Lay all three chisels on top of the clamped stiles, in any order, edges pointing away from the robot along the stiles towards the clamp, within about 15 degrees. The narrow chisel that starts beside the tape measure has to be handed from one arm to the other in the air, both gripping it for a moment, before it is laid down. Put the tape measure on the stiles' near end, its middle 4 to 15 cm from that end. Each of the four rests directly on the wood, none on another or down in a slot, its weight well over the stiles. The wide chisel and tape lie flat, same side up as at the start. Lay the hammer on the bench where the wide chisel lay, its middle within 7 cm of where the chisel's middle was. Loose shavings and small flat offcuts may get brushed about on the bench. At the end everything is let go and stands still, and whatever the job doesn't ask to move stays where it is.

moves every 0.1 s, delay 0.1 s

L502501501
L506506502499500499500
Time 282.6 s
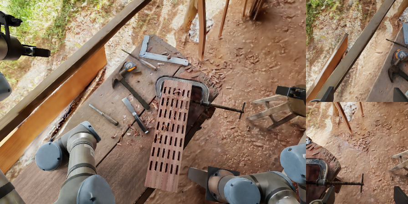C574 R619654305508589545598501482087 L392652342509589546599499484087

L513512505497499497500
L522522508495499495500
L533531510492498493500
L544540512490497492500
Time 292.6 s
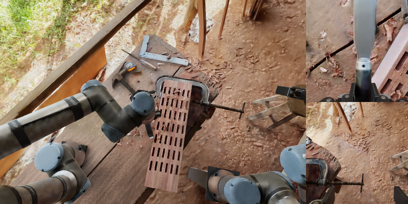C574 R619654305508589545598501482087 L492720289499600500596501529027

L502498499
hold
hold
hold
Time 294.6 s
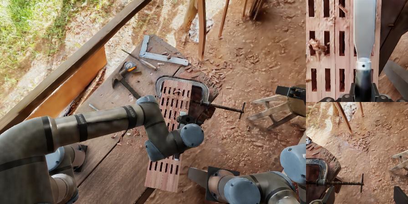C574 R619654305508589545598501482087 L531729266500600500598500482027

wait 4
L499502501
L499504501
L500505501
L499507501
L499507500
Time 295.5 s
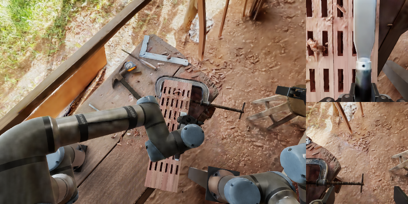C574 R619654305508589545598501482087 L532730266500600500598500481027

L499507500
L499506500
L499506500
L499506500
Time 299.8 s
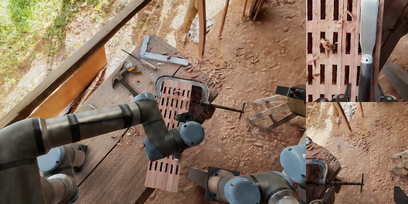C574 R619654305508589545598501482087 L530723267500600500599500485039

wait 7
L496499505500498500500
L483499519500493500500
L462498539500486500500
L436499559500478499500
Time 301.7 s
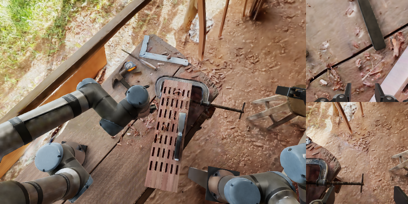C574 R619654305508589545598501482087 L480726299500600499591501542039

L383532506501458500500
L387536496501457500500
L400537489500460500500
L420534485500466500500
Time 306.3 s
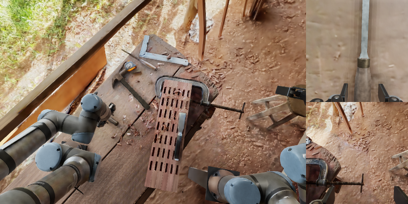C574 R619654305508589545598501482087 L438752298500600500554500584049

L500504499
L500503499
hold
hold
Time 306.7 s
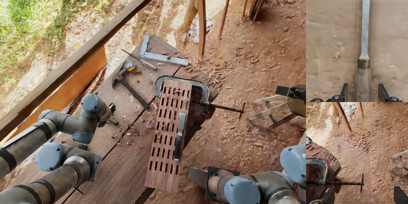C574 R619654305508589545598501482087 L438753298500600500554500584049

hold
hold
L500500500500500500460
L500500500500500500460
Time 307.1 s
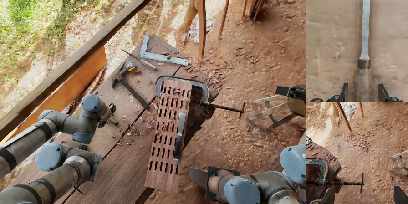C574 R619654305508589545598501482087 L438753298500600500554500584048

L500499500500500500460
hold
L500499500500500500466
L500499500500500500475
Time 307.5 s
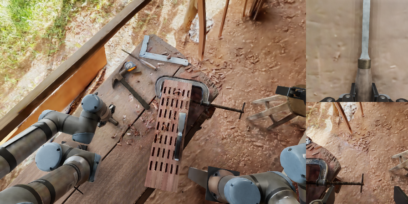C574 R619654305508589545598501482087 L438753298500600500554500584025

L500494501500500500475
L500489501500500500475
L500480501
L500472501
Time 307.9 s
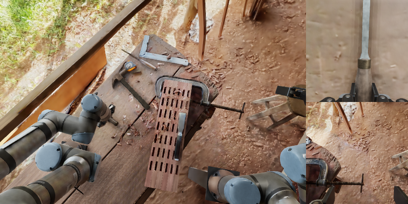C574 R619654305508589545598501482087 L438751298500600499554501584025

L510464497501505500490
L520457493501510500490
L519465493500510500490
L515475494500508500490
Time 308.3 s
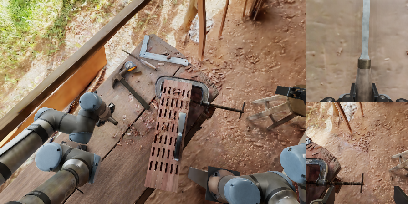C574 R619654305508589545598501482087 L441742297500600500559500581025

L509485496500505500490
L505492498
L503496499
L501498500
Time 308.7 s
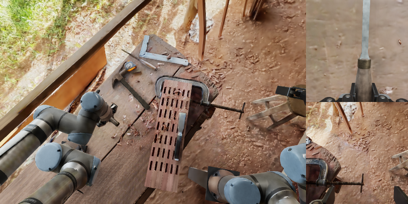C574 R619654305508589545598501482087 L443739296500600500561500579025

hold
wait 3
L504499501500502500490
L516494503500508500490
L535487504500516500490
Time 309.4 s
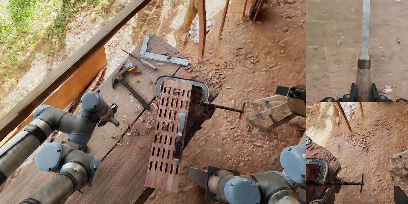C574 R619654305508589545598501482087 L444739296500600500563500577025

L558479503500527500490
L583474498500536500490
L606471487500545500490
L626472472500551500490
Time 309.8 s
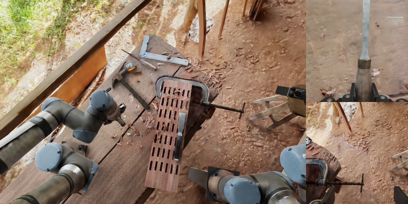C574 R619654305508589545598501482087 L458733296500600500579500561025

L602480473500541500490
L610483458500542500490
L613487442500543500490
L589491450500534500490
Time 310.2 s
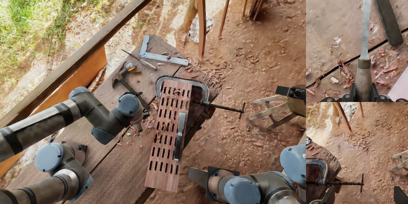C574 R619654305508589545598501482087 L489728286500600500597500524025

L592494437500536500490
L587497430500534500490
L580499428500532501490
L564501437500526501490
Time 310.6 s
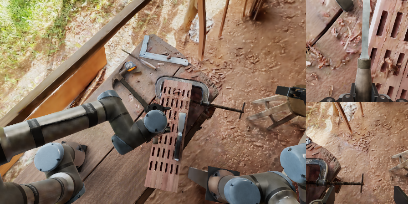C574 R619654305508589545598501482087 L507726272500600500600500498025

L543501455500518501490
L525502472500511500490
L513501485500506500490
L506501492
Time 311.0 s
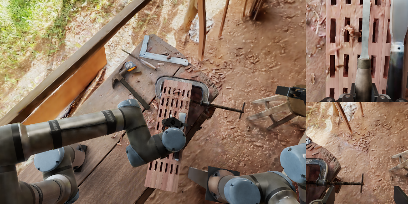C574 R619654305508589545598501482087 L517726261500600500599500484025

L503501496
L501501498
hold
hold
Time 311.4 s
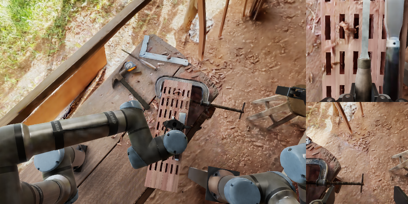C574 R619654305508589545598501482087 L518727260500600500598500482025

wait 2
L499503500
L499506500
L499508500
L499510500
L499510500
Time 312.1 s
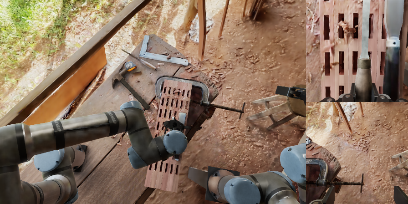C574 R619654305508589545598501482087 L518728260500600500598500482025

L499509500
L499508500
L499507500
L499507500
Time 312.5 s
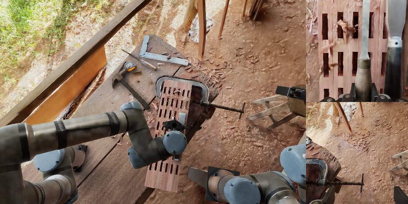C574 R619654305508589545598501482087 L518730260500600500598500482025

L499506500
L499506500
L499505500
L499505500
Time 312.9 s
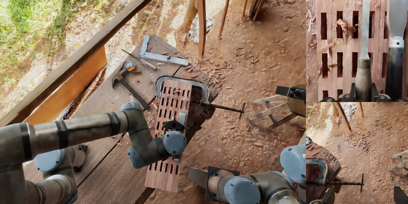C574 R619654305508589545598501482087 L518731260500600500598500482025

L499505500
L499505500
L499505500
L499505500
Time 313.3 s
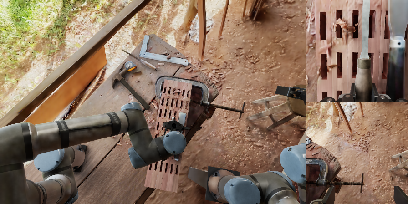C574 R619654305508589545598501482087 L518732260500600500598500482025

L499505500
L499505500
L499505500
L499504500
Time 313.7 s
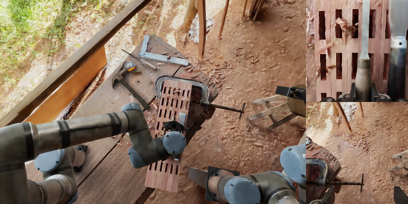C574 R619654305508589545598501482087 L518733260500600500598500482025

L499503500
L499502500
L499502500
hold
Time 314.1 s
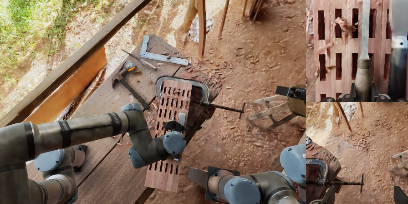C574 R619654305508589545598501482087 L518734260500600500598500482025

hold
hold
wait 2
L500499501500500500514
L500499501500500500513
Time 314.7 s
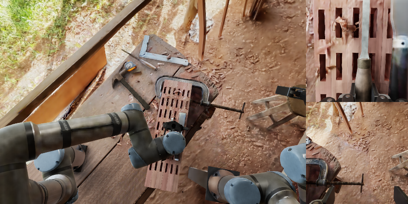C574 R619654305508589545598501482087 L517734260500600500598500482025

L500499501500500500513
L500499500500500500513
L501494500500500500506
L501488500
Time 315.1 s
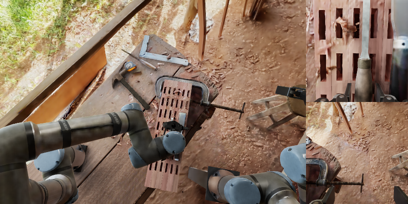C574 R619654305508589545598501482087 L517734260500600500598500483038

L501476500
L501465500
L496460507500496500500
L492458513500492500500
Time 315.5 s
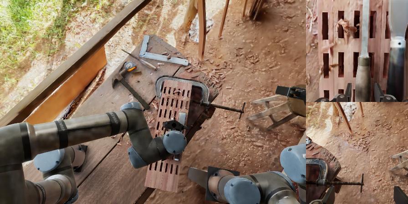C574 R619654305508589545598501482087 L517728260500600500598500483038

L492467513500492500500
L494478510500494500500
L496487506500496500500
L498493503
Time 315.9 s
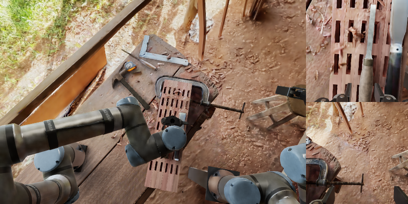C574 R619654305508589545598501482087 L515721263499600500599501489038

L500496502
L500497501
L501498501
hold
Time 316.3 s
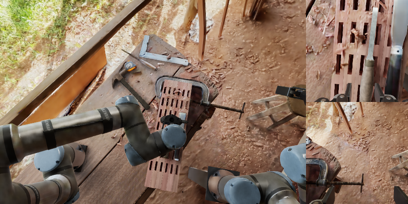C574 R619654305508589545598501482087 L515720264499600500599501490038

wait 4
L498502506500499500500
L494506526500494500500
L486512555500487500500
L473520587500479500500
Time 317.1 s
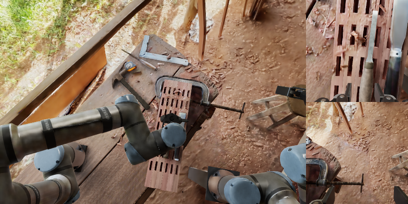C574 R619654305508589545598501482087 L515721270500600500600500494038

L457527617500471500500
L461523598500475500500
L446527612500470500500
L428530621499466500500
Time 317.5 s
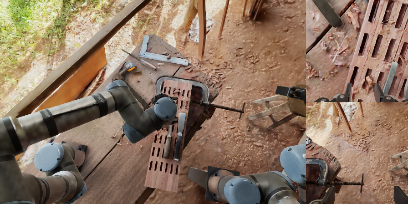C574 R619654305508589545598501482087 L507726293500600500599500514038

L438525597499473500500
L421528604499469500500
L407529603500467500500
L423524580500473500500
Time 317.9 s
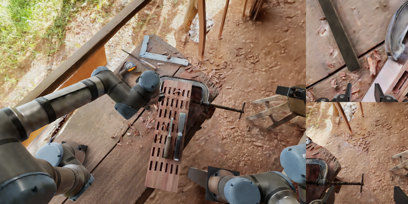C574 R619654305508589545598501482087 L492732320500600500592500539038

L413525579500472500500
L411524570500473500500
L413522562499474500500
L427518548499479500500
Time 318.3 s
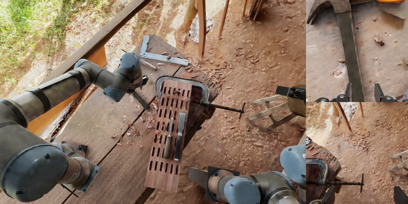C574 R619654305508589545598501482087 L471737340500600501581499559038

L449513531499485500500
L470509517499491500500
L484505507500495501500
L492504502
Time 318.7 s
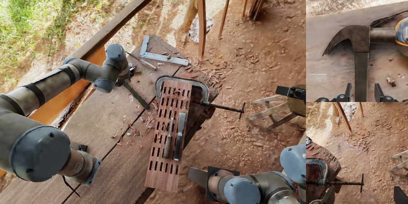C574 R619654305508589545598501482087 L460740348500600500573500569038

L496503500
L498502499
L499502499
hold
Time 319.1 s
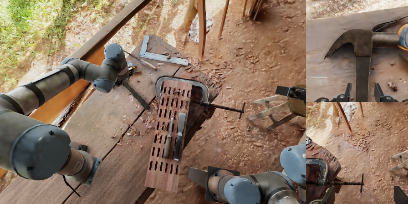C574 R619654305508589545598501482087 L459740348500600500572500569038

hold
hold
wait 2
L501503500500500499513
L501507500500500499513
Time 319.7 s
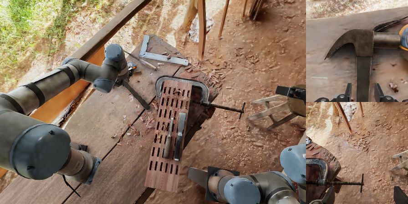C574 R619654305508589545598501482087 L459741348499600500572500569038

L501511501500500499513
L500513501500500500512
L500514501
L500514501
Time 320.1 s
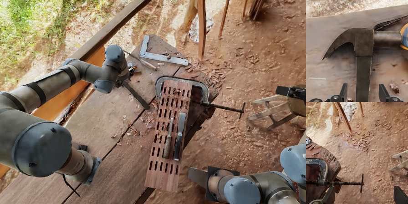C574 R619654305508589545598501482087 L459743348500600500572500569050

L500512501
L500509501
L500507500
L500505500
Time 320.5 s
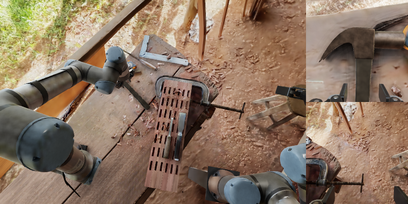C574 R619654305508589545598501482087 L459746348500600500572500569050

L500505500
L500504500
L499504500
L499504500
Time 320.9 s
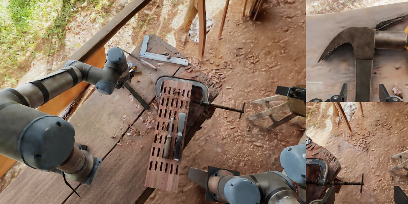C574 R619654305508589545598501482087 L459747348500600500572500569050

L499504500
L500504501
L500504501
L500504501
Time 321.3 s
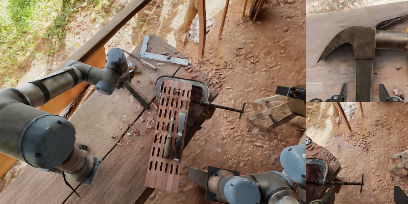C574 R619654305508589545598501482087 L459748348500600500572500569050

L499504500
L499505500
L499505500
L499505500
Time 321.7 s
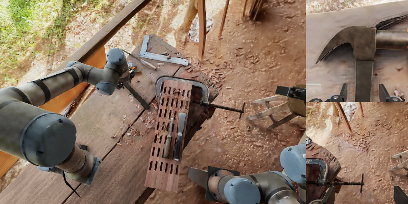C574 R619654305508589545598501482087 L459749348500600500572500569050

L500505501
L500505501
L500505501
L500505500
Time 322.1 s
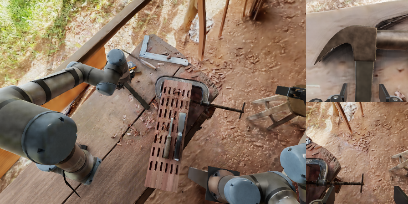C574 R619654305508589545598501482087 L459751348500600500572500569050

L499504500
L499504500
L499504500
L499504500
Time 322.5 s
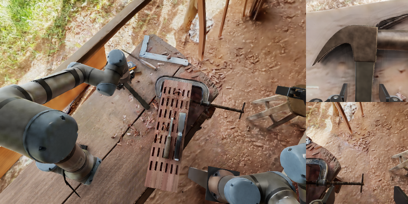C574 R619654305508589545598501482087 L459752348500600500572500569050

L500504500
L500504501
L500504501
L500503501
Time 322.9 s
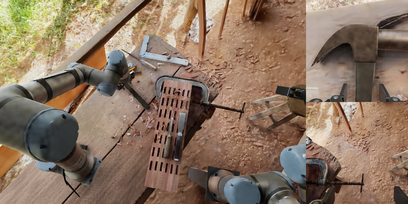C574 R619654305508589545598501482087 L459753348500600500572500569050

L499502500
hold
hold
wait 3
L500500501500499500460
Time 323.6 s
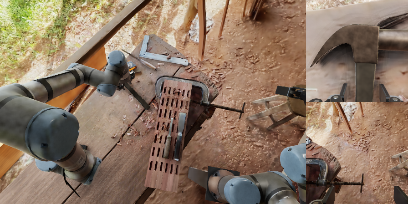C574 R619654305508589545598501482087 L459753348500600500572500569050

L500500501500499500460
L500500501500500500460
L501499500
L501499500500500500465
